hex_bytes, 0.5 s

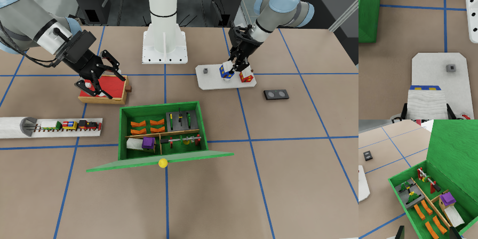R -188 449 316, 60 77 -22, -44 9 -89, 73. L 273 572 544, -25 97 -2, -10 -1 100, 57. Camera 707, 4 91 42, 100 -5 0

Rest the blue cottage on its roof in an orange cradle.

8C87008B48A79367A728E8C476B79B7FC97A7FDCDF
